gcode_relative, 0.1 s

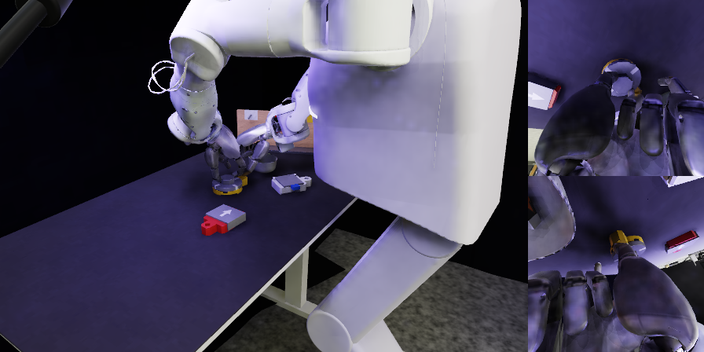R 499 -46 36, 15 36 -92, -98 -6 -18, 46, tips -48 -70 200, -45 -123 199, -21 -78 100, -1 -80 94, 19 -82 88. L 483 25 40, 25 -6 -97, -19 -98 1, 37, tips -33 80 200, -33 129 201, -12 79 104, 7 80 96, 27 83 87. Camera -261 777 498, 57 -72 -40, -78 -62 0

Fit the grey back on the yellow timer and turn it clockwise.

T1 G91 G1 X0.4 Y-0.3 Z5.0 A0.0 B0.0 C0.0 S48.0
T2 G91 G1 X0.2 Y0.0 Z0.4 A0.0 B0.0 C0.0 S28.9
